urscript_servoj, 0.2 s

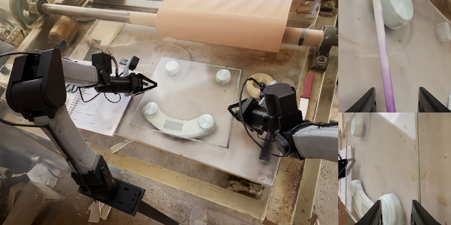R joints 38 111 49 27 -22 59, 336 21 57, 38 77 -51, 4 -57 -82, 30. L joints 23 109 53 -11 53 5, 382 336 38, 52 -65 -56, -11 -70 70, 40. Camera -34 -70 695, 41 38 -83, 36 -90 -23
servoj([0.6556, 1.9310, 0.8618, 0.4799, -0.3873, 1.0302]) # right
rq_move(178) # right
servoj([0.4022, 1.9072, 0.9181, -0.1953, 0.9214, 0.0853]) # left
rq_move(150) # left

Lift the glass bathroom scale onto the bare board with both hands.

servoj([0.6085, 1.8719, 0.8411, 0.3833, -0.4947, 1.0075]) # right
servoj([0.4847, 1.9179, 1.0072, -0.2865, 0.9440, 0.0220]) # left
rq_move(152) # left
